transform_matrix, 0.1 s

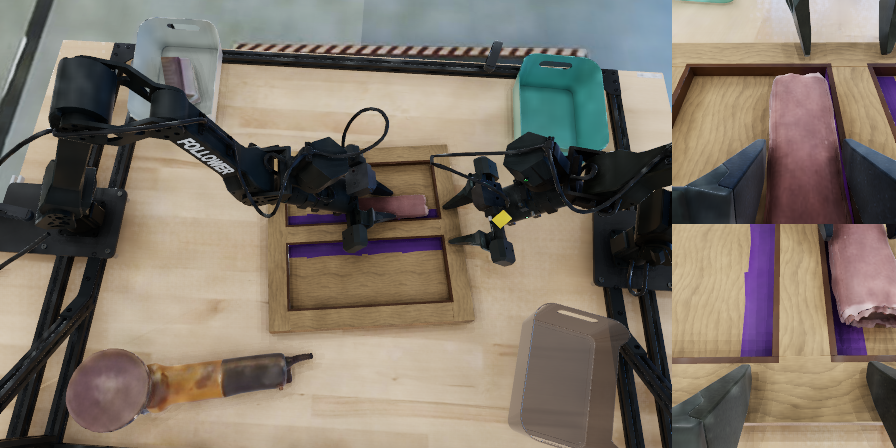R 29 -165 35, -9 71 -70, 99 12 0, 57. L 55 -52 39, 10 -86 -50, -99 -12 0, 38. Camera -276 25 795, 36 1 -93, 6 -100 1
right matrix: -0.080 0.993 -0.087 0.029 0.694 0.118 0.710 -0.165 0.715 -0.004 -0.699 0.035; gripper: 0.057
left matrix: 0.061 -0.993 0.103 0.055 -0.501 -0.119 -0.857 -0.052 0.864 0.000 -0.504 0.039; gripper: 0.038

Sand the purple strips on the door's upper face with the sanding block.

right matrix: -0.075 0.993 -0.093 0.029 0.708 0.119 0.697 -0.166 0.703 -0.013 -0.711 0.033; gripper: 0.056
left matrix: 0.056 -0.993 0.107 0.054 -0.501 -0.120 -0.857 -0.035 0.863 -0.005 -0.504 0.038; gripper: 0.000
